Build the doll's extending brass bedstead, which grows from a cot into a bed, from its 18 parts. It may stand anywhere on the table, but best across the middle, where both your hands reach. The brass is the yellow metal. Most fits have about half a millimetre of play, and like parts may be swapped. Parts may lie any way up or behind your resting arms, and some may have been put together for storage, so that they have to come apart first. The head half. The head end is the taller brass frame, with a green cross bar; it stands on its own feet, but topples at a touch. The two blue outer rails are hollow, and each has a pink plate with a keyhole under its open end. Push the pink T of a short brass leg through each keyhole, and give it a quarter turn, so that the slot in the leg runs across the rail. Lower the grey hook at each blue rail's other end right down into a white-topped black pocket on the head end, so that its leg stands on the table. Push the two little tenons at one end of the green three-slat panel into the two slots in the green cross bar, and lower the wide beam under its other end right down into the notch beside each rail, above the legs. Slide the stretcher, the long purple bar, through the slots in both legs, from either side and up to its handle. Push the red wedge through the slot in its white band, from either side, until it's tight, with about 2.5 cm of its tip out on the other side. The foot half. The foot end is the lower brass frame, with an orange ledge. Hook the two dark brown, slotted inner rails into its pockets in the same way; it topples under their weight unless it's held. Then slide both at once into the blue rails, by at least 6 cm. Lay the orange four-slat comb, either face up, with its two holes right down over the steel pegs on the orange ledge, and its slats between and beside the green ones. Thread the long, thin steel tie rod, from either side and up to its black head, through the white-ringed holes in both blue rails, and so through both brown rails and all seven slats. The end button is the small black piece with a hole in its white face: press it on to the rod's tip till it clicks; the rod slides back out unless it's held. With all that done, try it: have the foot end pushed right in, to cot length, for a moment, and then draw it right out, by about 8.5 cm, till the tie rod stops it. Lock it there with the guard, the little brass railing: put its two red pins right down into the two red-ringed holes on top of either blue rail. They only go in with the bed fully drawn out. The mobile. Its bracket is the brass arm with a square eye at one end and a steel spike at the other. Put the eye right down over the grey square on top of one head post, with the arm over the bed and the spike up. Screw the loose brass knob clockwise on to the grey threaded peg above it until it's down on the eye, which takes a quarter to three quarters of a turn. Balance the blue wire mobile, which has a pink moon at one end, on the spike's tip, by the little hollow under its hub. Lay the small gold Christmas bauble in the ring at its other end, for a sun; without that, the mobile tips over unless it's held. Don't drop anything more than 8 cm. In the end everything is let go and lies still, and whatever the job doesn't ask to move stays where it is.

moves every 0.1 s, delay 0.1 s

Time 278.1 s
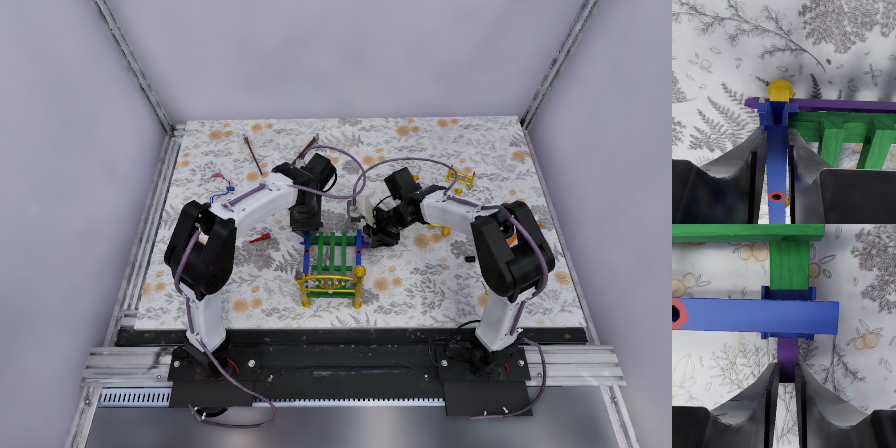C560 R515731369435576501502501600012 L474722373502597524600499499013

R494500500
R495500500
R495500500
R496500500 L502500501
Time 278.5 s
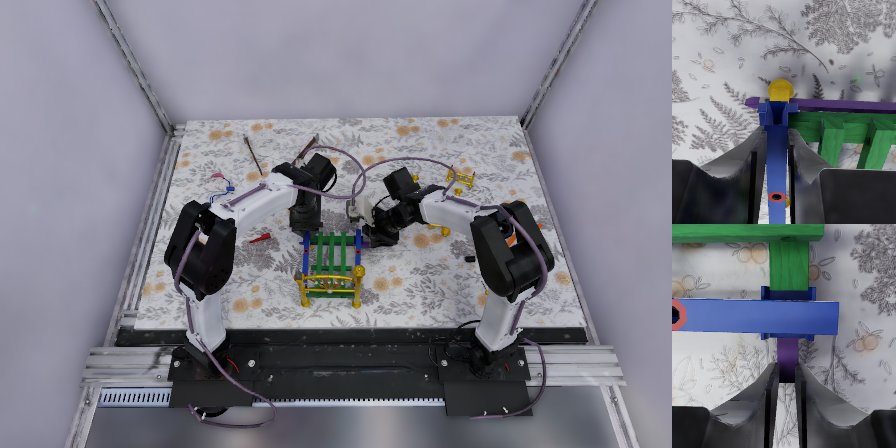C560 R514731369436577501503501600011 L473722373501597524600499499013

R496500500 L501500501
R496500500 L502500501
R497500499 L502500501
R497500500 L502500501
R498500500 L502500502
R498500500 L502500502
R498500500 L502500502
R498500500 L502500501
R498500500 L502500501
L502500501
L502500501
L502500501
R501500500 L502500501
R503500501 L502500501
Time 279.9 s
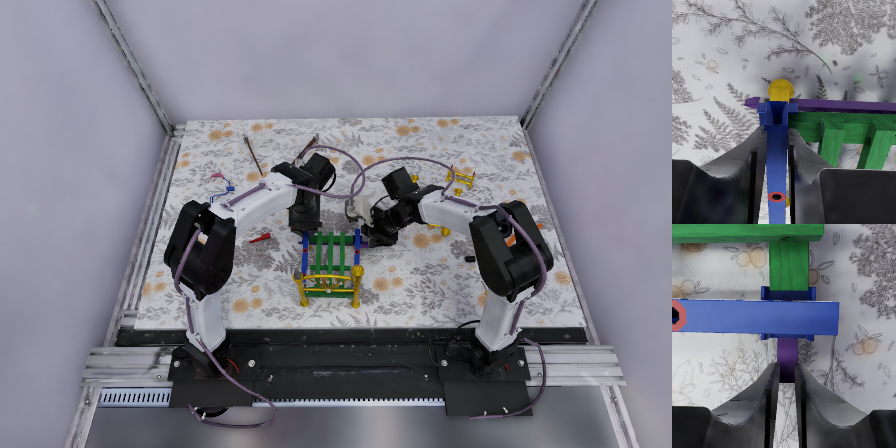C560 R514731369436577501503501600011 L473722373501597524600500499013

R501500501 L502500501
R499500500 L502500501
R497501500 L503500501
R494501500 L504500501
R493501500 L504500501
R492501500501500501490 L505500501
R492501500 L505500500
R493501500 L505500500
R493501500 L505500500
R493501500 L506500500
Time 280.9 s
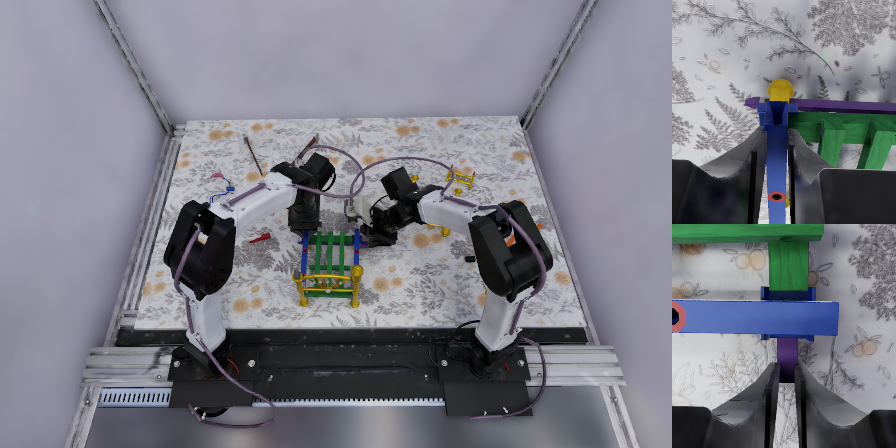C560 R514731369436577501504501600011 L473722373500597524600500499013

R493501500 L505500500
R494501500 L505500500
R494501500 L505500500
R493501500 L505500500
R493501500 L505500501
R493501500 L505500501
R494501500 L505500501
R493501500 L504500501
R493501500 L504500501
R494501500 L504500501
R494501500 L505500501
R495501500 L504500501
R496501500 L504500501
R498501500501499501490 L504500501
R501500500500500500490 L505500501
R498501499 L505500500
R495501498500499500490 L506500500500501499490
R492501499 L507500500
R490501499501499501490 L508500500
R489501499 L508500500
R488501499 L508500500
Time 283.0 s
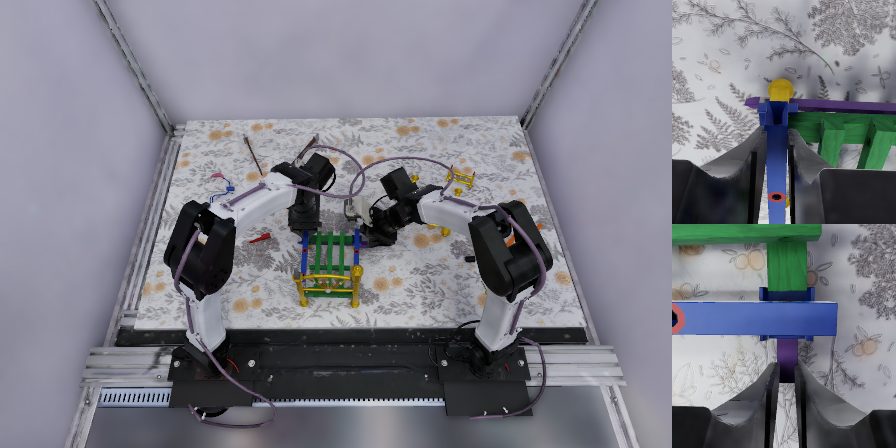C560 R514731369436577502505501600011 L473722373500597524600500499013

R488501499 L508500500
R488501499 L508500500
R488501499501498502490 L508500501
R488501499501498502490 L508500501
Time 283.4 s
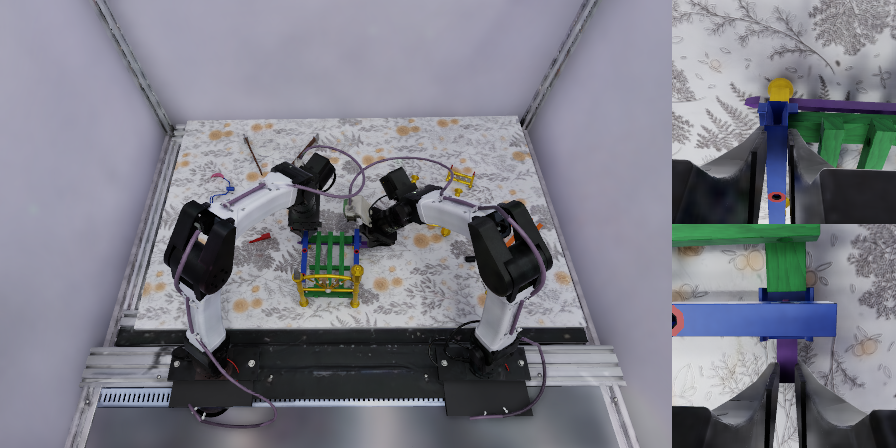C560 R514731369437578502505501600011 L472722373500597524600501499013

R488501499501498502490 L508500501
R488501499501498502490 L508500501
R488501499501498502490 L508500501
R489501499501498503490 L508500501
R489501499501498503490 L509500501
R489501499501498503490 L509500501
R489501499501498503490 L508500501
R489501499501498503490 L508500501
R489501499501498503490 L508500501
R490501499501498502490 L508500501
R491501499501498502490 L509500501
R495501500 L508500501
R498500500500499501490 L508500501
R499500500 L509500500
R500500500500500500490 L511500500
R497501499500499500490 L511500500
R494501499 L512500500
R492501499 L512500500
R490501499501498500490 L513500500
R487501499 L513501500500501497490
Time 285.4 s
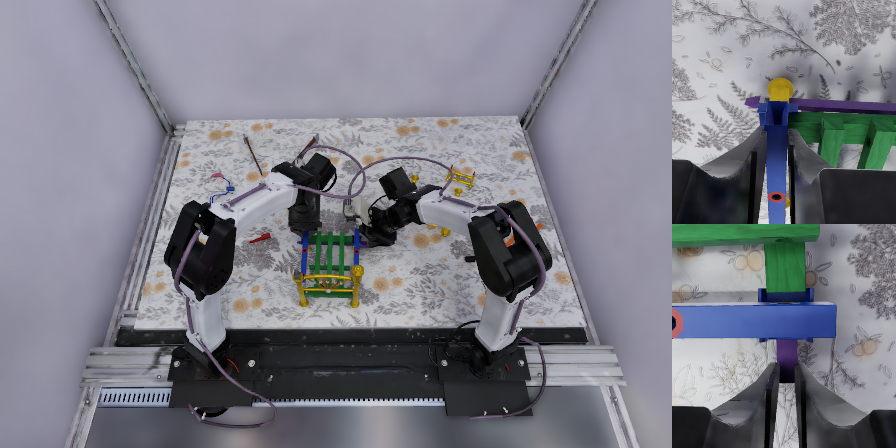C560 R513731369437578502505501600011 L472722373499597524600501499013

R486501500 L513501500500502497490
R486501500 L513501500500502497490
R486501500501498502490 L513501501500502497490
R486501500501498503490 L513501501500502497490
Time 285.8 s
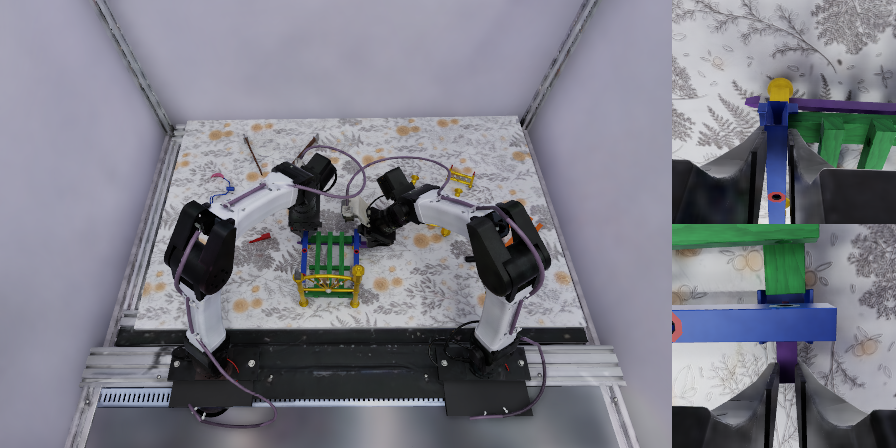C560 R513731369439579502506501600011 L472722373498597524600502500013

R486501500501497503490 L514501501500502497490
R486501500501497503490 L514501501500502497490
R486501500501497503490 L513501501500502497490
R486501499501497503490 L514501501500502497490
R486501499501497503490 L514502501500502497490
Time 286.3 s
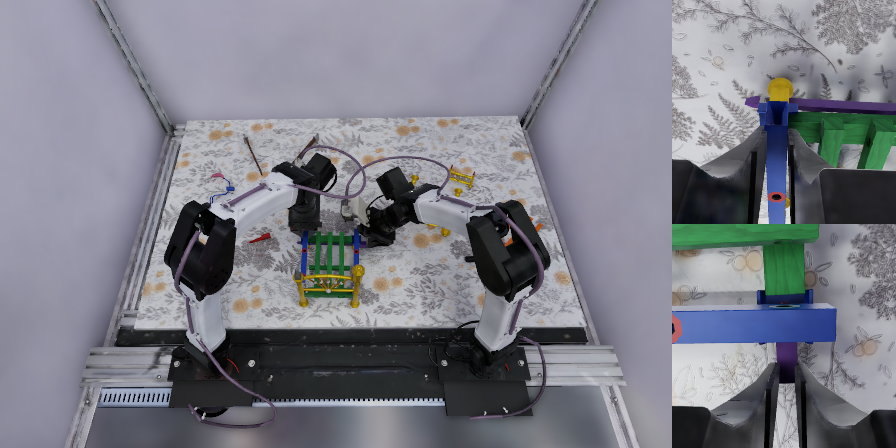C560 R513731369440580502506501600011 L472722373498597524600502500013

R486501499501497503490 L514502501500502496490
R486501499501497503490 L514502501500502496490
R486501499501497503490 L514502501500502496490
R486501500501497504490 L514502501500502496490
R486501500501497504490 L514502501500502496490
R486501500501497504490 L514502501500502496490
R487501500501498503490 L513502501500502496490
R488500500501498503490 L512502500500502497490
R491499500501498502490 L509501500500502497490
R494499500 L506501500500502496490
R497498500500499501490 L505501499500502496490
R502497499 L501501499500502497490
R502497499500500500490 L501501499500502497490
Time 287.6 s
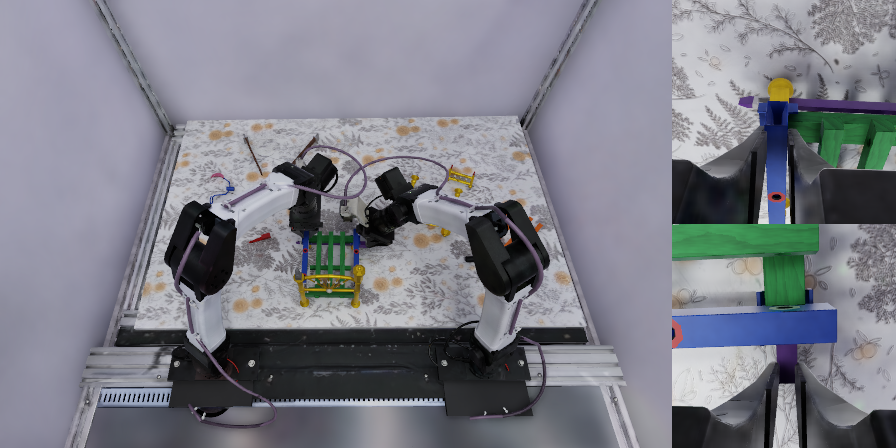C560 R513731369440580503505501600011 L473722373499597525600502499013

R503497499 L501501499499502497490
R501497499 L501501499499502497490
R499497498 L501501499500502497490
R497496498 L501501499500502497490
R496496498 L501501499499502497490
R495496498 L501501499499502497490
R493496498 L501501499499502498490
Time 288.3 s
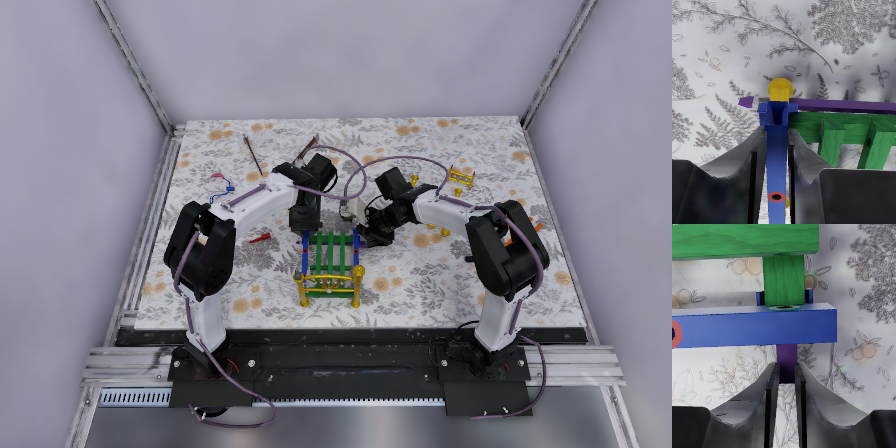C560 R513731369440580503506501600011 L473722373499597525600501499013

R493496498 L501500499
R493496498 L502500498
R493496499 L502499498
R493496498 L502499498
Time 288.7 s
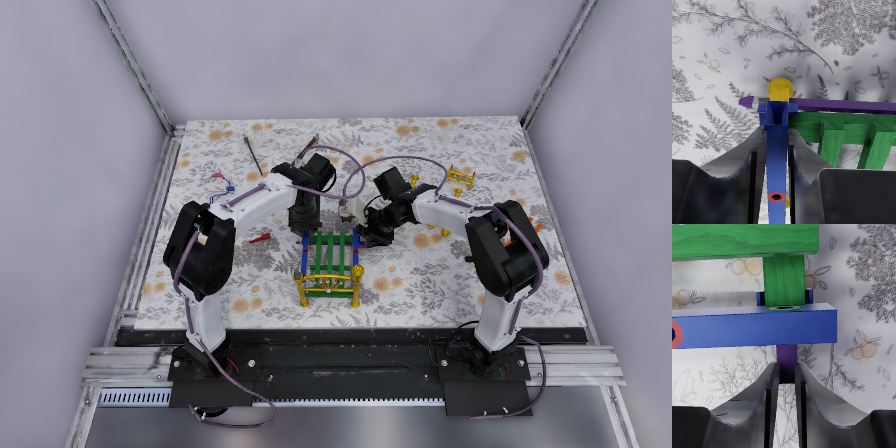C560 R513731369441581503506501600011 L473722373500597525600500499013

R493496498 L502499498
R493496498 L502499498
R493496498 L502499498
R493496499 L501499498
R493496499 L501499498
R493496499 L501499498
R493496498 L501499498
R493496499500498502490 L501499498
R493496499500498502490 L501499498
R493496499500498502490 L501500498
